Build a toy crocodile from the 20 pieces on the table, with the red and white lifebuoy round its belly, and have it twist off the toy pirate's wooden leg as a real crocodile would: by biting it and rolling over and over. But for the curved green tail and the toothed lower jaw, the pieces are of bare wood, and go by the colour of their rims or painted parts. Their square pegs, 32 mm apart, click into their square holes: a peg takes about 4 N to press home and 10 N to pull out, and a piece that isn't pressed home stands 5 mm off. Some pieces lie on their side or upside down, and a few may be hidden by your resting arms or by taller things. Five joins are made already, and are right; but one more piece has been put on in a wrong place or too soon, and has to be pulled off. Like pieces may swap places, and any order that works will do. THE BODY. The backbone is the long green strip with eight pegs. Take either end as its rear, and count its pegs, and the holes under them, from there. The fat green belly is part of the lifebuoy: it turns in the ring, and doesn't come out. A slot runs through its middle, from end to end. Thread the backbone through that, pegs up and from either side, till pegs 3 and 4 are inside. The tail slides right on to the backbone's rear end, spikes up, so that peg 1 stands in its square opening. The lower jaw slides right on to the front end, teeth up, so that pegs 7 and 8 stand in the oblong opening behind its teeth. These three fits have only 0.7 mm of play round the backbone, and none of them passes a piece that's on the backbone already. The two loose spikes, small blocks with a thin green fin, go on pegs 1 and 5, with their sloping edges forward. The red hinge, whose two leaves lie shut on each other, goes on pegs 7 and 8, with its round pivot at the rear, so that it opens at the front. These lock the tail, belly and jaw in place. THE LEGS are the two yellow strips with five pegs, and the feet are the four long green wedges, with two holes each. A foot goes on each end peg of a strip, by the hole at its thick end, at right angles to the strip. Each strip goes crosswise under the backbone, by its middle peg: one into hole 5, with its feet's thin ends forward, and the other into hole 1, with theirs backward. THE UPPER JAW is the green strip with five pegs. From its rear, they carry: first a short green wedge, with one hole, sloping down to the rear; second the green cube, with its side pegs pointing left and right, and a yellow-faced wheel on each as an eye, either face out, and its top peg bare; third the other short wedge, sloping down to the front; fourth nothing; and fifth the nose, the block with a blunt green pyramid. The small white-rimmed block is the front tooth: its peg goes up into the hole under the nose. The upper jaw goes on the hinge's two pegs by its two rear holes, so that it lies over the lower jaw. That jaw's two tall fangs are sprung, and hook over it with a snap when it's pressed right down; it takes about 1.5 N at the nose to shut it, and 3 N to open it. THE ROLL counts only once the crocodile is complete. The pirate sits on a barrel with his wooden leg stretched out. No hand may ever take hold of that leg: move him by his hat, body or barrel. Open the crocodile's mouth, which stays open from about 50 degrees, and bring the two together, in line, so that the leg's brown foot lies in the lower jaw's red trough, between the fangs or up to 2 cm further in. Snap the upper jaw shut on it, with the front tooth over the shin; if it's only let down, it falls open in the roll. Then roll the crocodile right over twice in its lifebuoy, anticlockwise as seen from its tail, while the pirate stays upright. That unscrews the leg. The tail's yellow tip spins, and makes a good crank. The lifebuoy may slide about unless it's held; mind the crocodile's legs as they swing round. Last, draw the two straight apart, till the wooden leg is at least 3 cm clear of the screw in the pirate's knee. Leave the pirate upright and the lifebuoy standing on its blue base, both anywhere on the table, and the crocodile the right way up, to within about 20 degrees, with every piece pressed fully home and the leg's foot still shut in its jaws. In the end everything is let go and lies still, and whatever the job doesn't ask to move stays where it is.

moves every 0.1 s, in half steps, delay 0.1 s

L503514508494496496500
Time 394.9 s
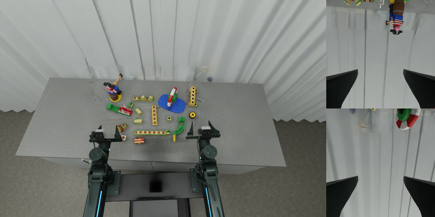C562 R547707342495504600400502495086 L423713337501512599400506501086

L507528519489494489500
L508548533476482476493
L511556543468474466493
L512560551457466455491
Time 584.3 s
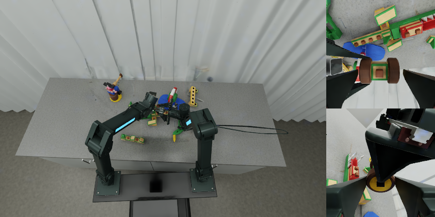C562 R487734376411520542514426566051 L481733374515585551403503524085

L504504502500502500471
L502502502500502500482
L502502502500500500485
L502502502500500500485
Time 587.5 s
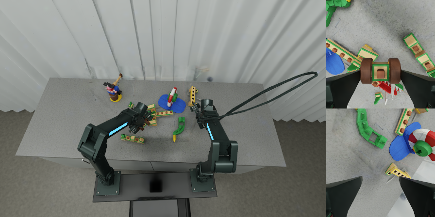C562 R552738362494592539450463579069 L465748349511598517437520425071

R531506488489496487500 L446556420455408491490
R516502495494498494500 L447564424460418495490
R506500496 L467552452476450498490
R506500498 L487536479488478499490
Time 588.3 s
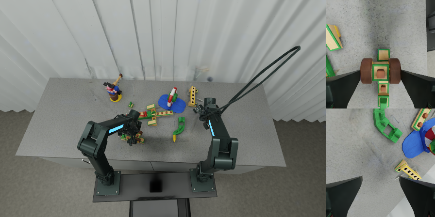C562 R555739360497594535446469579069 L456760338513599500483503401071

L495504488
L495504488
L495504490
L495502492
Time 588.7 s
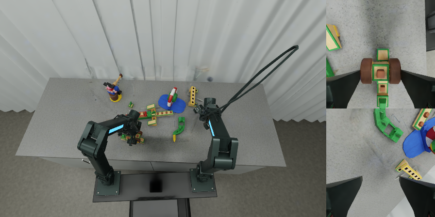C562 R555739360498594535446470579069 L456760337513599499483502401071

L496500496
hold
hold
hold
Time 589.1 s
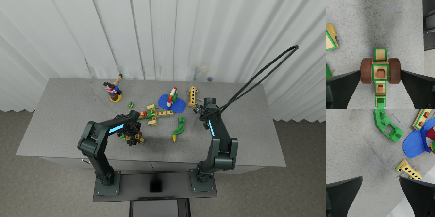C562 R555739360498594534446470579069 L455761336512599498484500401071

hold
L498504498
L496508498
L496512500
L498512504
L500510502
L500506502
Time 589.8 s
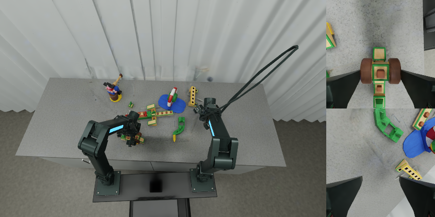C562 R555739360498594534446470579069 L455762336512599498484500401071

L500506502
L500508502
L500512502
L500516502500498500490
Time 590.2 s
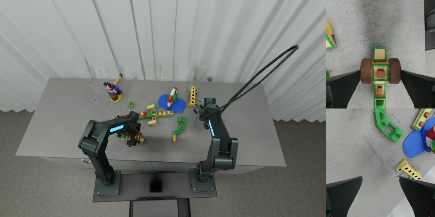C562 R555739360498594534446470579069 L455763336512599498483500401071

L498518502
L498516500
L500508502
hold
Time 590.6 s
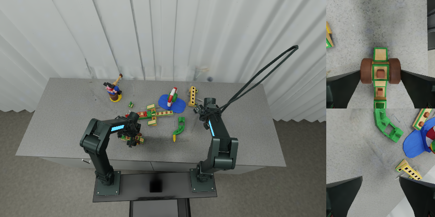C562 R555739360498594534446470579069 L454766336512599498484500401071

hold
hold
L498506500
L496508498500502502490
L496512498
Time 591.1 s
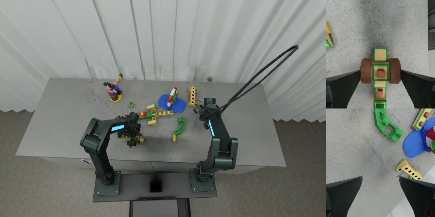C562 R555739360498594534446470579069 L454767336512599498484500401071

L496514500
L496512500
L496508500
L496506500
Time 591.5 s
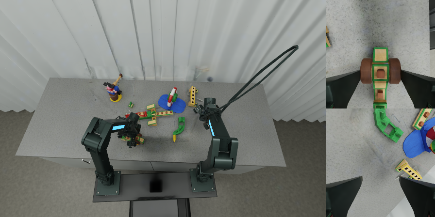C562 R555739360498594535446470579069 L454768336512599498484500401071

L498506500
L498508500
L498508502
L498506500
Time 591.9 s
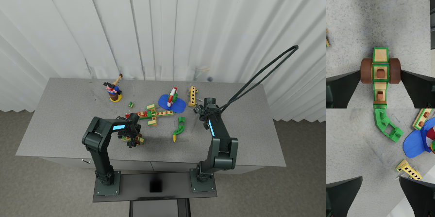C562 R555739360498594535446470579069 L454770336512599498484500401071

hold
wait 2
L496504500500500504490
L494508498500500506490
L492512495500500506490
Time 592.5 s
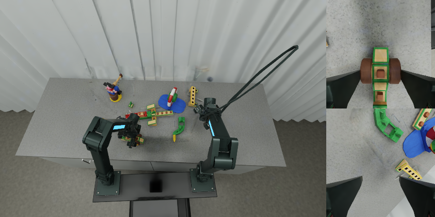C562 R555739360498594535446470579069 L454770336511599498483500401071

L490516495498500506490
L486516493497500508490
L485516489497500508490
L483516489497500508490
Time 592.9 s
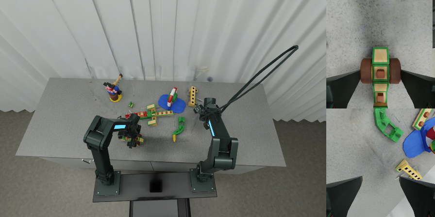C562 R555739360498594535446470579069 L453771336510599498483499401071

L483516489497500508490
L485514491497500508490
L485512491497500508490
L485512491497500508490
L485512491497500510490
L485512491497500508490
L485512491497500508490
L485512491497500508490
L492498497500498502490
L502482504502498496490
L501452518502496494490
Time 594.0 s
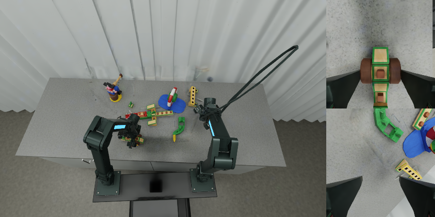C562 R555739360498594535446470579069 L453771336510599498483499401071

L504420534505494492490
L503412570509488489490
L501420590511484485490
L502440588511484485490
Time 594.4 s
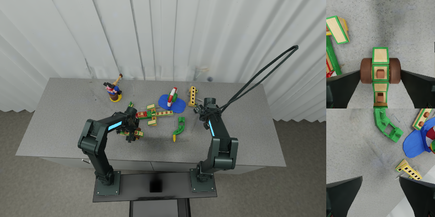C562 R555739360498594535446470579069 L453758346515599503489505401071

L505454575509486487490
L505464567507486486490
L504472550507490488490
L504472554509490491490
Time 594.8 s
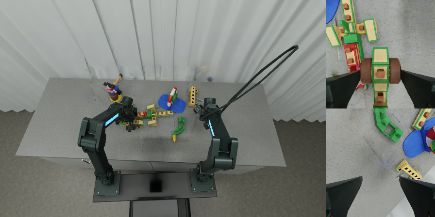C562 R555739360498594535446470579069 L453750361522597512500512401071

L507468563509490489490
L507466569511488489490
L504474552507492490490
L505484540505494492490
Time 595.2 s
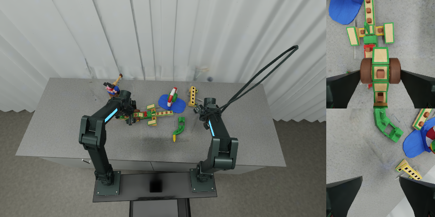C562 R555739360498594535446470579069 L453745372526595518506517402071

L505490538503496492490
L507492537504496494490
L506492532504496494490
L506492527504496496490
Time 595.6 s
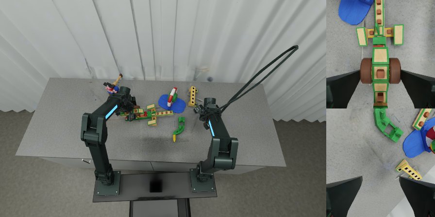C562 R555739360498594535446470579069 L453745377527594520509518402071

L504492524504498496490
L505492518
L505500512
L505506508
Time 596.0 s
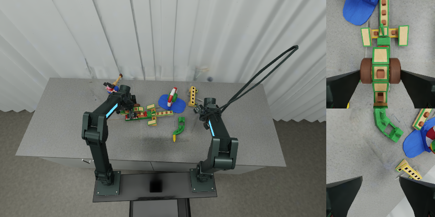C562 R555739360498594535446470579069 L453745379527594521510518402071

L505510508
L505506508
L506502506
L506498506
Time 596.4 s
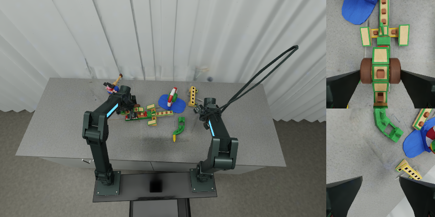C562 R555739360498594535446470579069 L453746379527594521510518402071

L506498506
L506496506
L506496506
L506498504
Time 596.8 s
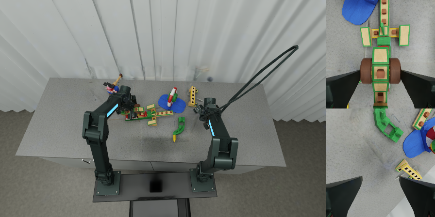C562 R555739360498594535446470579069 L453746380528594521510519402071

L504498504
L502498502
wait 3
L504504502502500502490
L506508500506498506490
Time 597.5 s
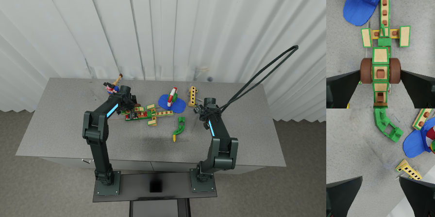C562 R555739360498594535446470579069 L454746380528593522511519402071

L504508500504498504490
L498508498
L494506502
L494508500
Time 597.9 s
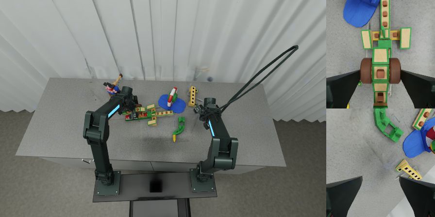C562 R555739360498594535446470579069 L456747380528593523511521403071

L494510500
L494512494
L495510490
L495508492
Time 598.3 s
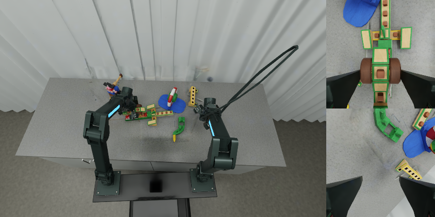C562 R555739360498594535446470579069 L456749379528593523511521403071

L496506498
L496506500
L496510500496500502490
L496512502486502501490
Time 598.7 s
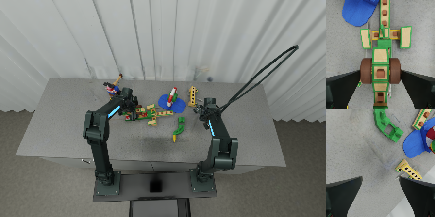C562 R555739360498594535446470579069 L456750380527593523511521403071

L496514506478502500490
L494510502480502501490
L494510498480502499490
L494510500478502498490
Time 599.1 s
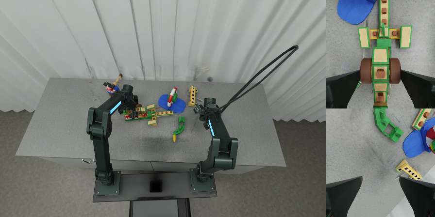C562 R555739360498594535446470579069 L455751382528595513510511401071

L494512504476500498490
L494514498484502499490
L497514492490502499490
L497512492
